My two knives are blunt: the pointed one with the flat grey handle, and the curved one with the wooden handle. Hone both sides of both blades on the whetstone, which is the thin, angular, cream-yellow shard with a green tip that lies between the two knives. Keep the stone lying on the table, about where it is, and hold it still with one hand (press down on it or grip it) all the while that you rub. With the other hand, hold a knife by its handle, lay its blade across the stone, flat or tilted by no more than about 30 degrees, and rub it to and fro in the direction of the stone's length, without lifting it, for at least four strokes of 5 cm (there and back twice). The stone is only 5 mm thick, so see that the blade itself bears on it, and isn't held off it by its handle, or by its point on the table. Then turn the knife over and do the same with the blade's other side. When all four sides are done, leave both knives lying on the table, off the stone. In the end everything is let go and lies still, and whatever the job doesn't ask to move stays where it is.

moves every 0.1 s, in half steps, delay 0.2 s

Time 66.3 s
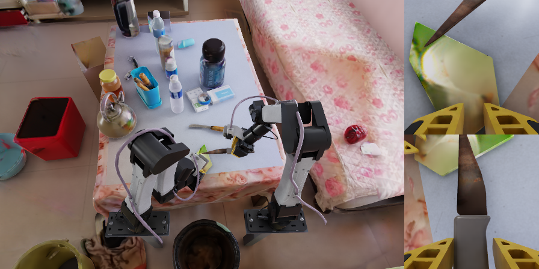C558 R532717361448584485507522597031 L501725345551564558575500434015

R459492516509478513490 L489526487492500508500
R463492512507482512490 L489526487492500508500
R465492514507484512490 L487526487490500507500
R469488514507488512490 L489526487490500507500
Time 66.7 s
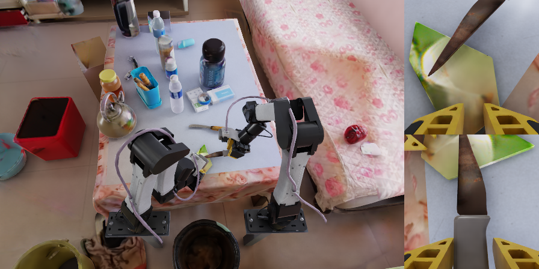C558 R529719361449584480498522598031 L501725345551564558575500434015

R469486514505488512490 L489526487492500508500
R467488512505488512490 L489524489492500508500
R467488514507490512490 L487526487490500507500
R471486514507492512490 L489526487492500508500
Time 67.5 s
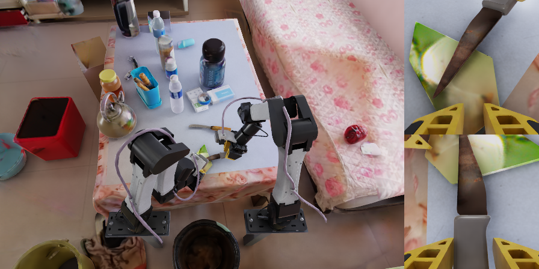C558 R527721360450583475490523597031 L501725345551564558575500434015

R479484513505498510490 L489526487492500508500
R488488507504498508490 L489524489492500508500
R492492506 L487526487490500507500
R496496506 L489526487492500508500
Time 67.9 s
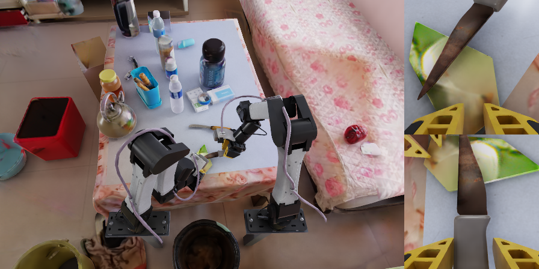C558 R524719361447582476488521597031 L501725345551564558575500434015

L489524487492500508500
L487526487490500507500
L489526487492500508500
L489524487492500508500
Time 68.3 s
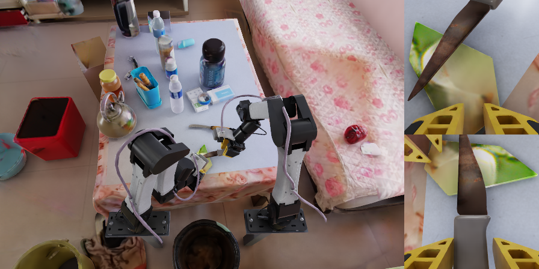C558 R524719362446581476487520597031 L501725345551564558575500434015

L487526487490500507500
R508504500500500494490 L489526487490500507500
R514508503503500490490 L489524487492500508500
R518510503503500486490 L489524489492500508500
R520512501503498484490 L489524487492500508500
R520512501503498484490 L489524487492500508500
R520510503503498486490 L489524487492500508500
R520510505503500486490 L489524487492500508500
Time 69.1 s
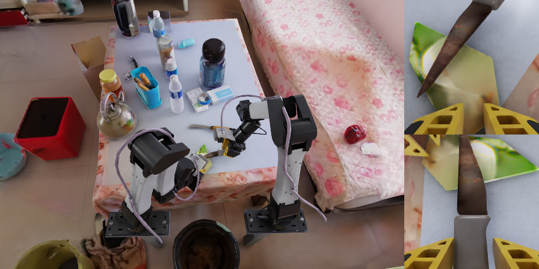C558 R525720362450583477487519597031 L501725345551564558575500434015

R522510505503500484490 L489524487492500508500
R522512503503500484490 L489526487492500508500
R522512503503500484490 L489526487492500508500
R524512503503500484490 L489526487490500507500
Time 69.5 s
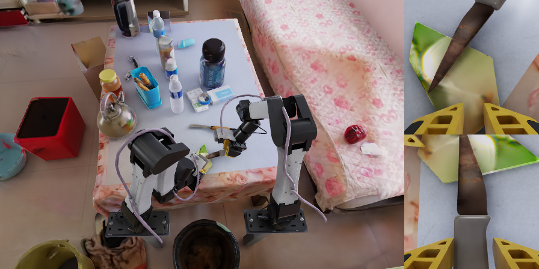C558 R527721362453585477487519597031 L501725345551564558575500434015

R500500500500500500490 L489526487490500507500
L489524487492500508500
L489524487492500508500
L489524487492500508500
R502502500502500496490 L489524487492500508500
R504504502502498494490 L489524487492500508500
R504506500502498494490 L489526487492500508500
R506506502504498494490 L489526487492500508500
R509508511506500494490 L489526487490500507500
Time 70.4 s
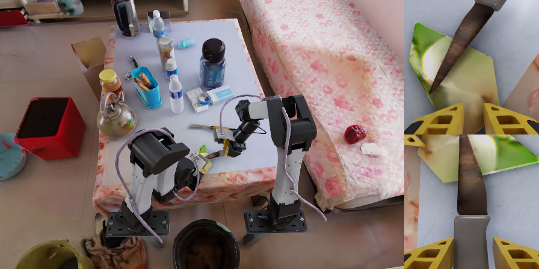C558 R526721362453586477486518597031 L501725345551564558575500434015

R511508519508500494490 L489526487490500507500
R516508535514504495490 L489526487492500508500
R521508551520508497490 L489524487492500508500
R525510561524510495490 L489526487490500507500
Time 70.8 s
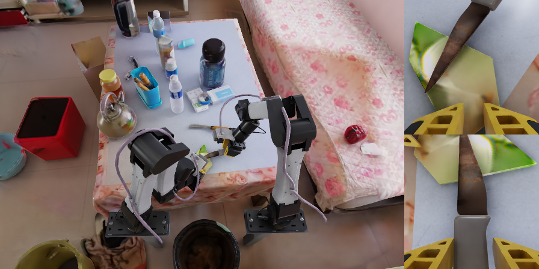C558 R525721364452586481485514598031 L501725345551564558575500434015

R531508562524510495490 L489526487492500508500
R529508550520508493490 L489524487492500508500
R528510538517508491490 L489526487490500507500
R523510513505504488490 L489526487490500507500
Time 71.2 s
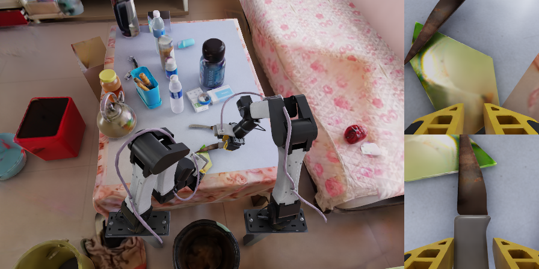C558 R526721373450586493488501599031 L501725345551564558575500434015

R521510491495502488490 L489524487492500508500
R514510467485500487490 L489524489492500508500
R511512449479496485490 L489524487492500508500
R505514436477492483490 L489524487492500508500
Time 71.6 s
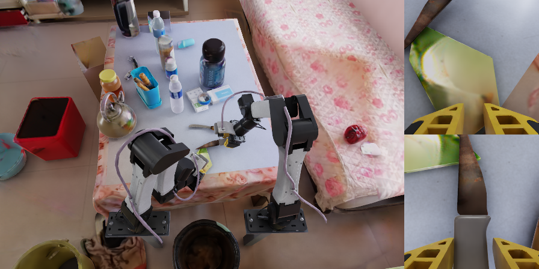C558 R526721375450587496488498599031 L501725345551564558575500434015

R500514432477488481490 L489524487492500508500
R503514446483490481490 L489524487492500508500
R506514460489492483490 L489524487492500508500
R515514485499498486490 L489526487492500508500
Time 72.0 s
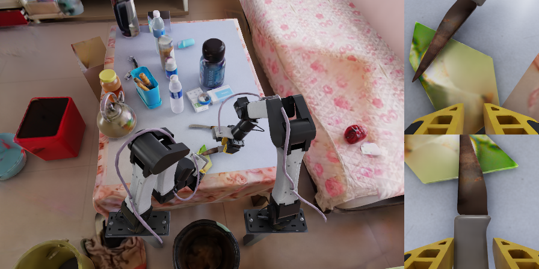C558 R524721365455587481483512598031 L501725345551564558575500434015

R520514501503502488490 L489526487492500508500
R527514523511506491490 L489526487490500507500
R532516544518510493490 L489526487490500507500
R535514558524512493490 L489524487492500508500
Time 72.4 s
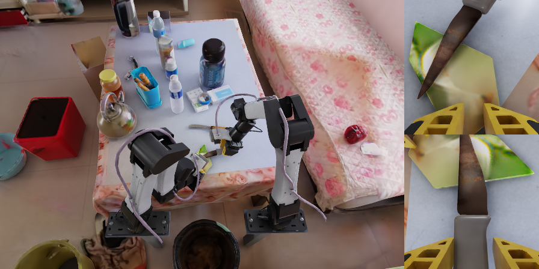C558 R523721365456588482482511598031 L501725345551564558575500434015

R541514560525512491490 L489524487492500508500
R540514546519510489490 L489524487492500508500
R536514534515508489490 L489526487492500508500
R528514508503506488490 L489526487492500508500
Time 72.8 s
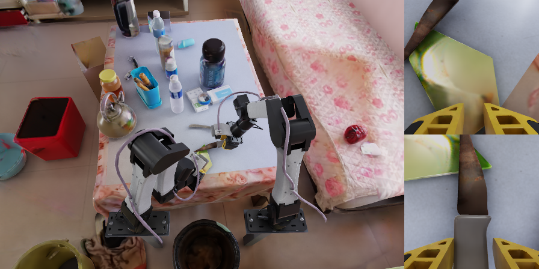C558 R525722376453588497485495599031 L501725345551564558575500434015

R523516487495502488490 L489526487490500507500
R516516463485500485490 L489526487490500507500
R513516445479496483490 L489524487492500508500
R508518430475492481490 L489524487492500508500
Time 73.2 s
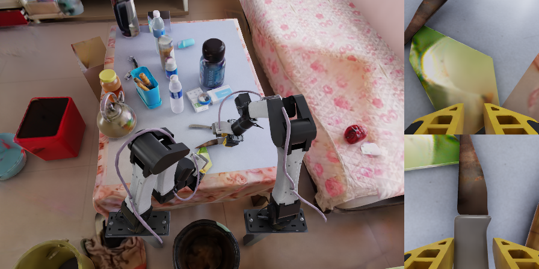C558 R525722377454589498486494599031 L501725345551564558575500434015

R504518426475488479490 L489524487492500508500
R505518440483488479490 L489524487492500508500
R508516458489490481490 L489524487492500508500
R517516483497496486490 L489526487492500508500
